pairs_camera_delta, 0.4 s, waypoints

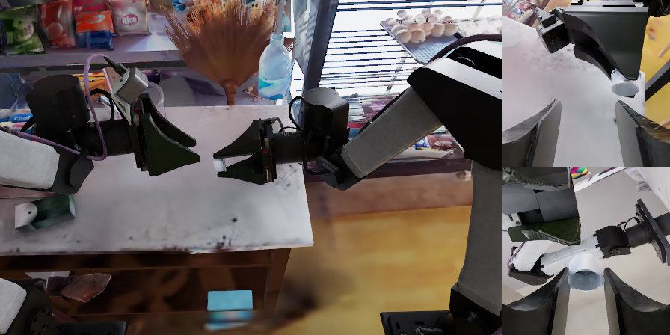R -48 -9 543, -99 9 6, 10 88 46, 31. L -107 -36 555, 96 -14 24, 28 56 -78, 50. Camera 546, 2 -62 -78

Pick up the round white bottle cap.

R: position x=+3 y=-10 z=-4 rotation rx=+5.3 ry=-8.6 rz=+2.7 grip=-31 | L: position x=+15 y=+23 z=-4 rotation rx=-3.0 ry=+4.4 rz=+0.6 grip=+1
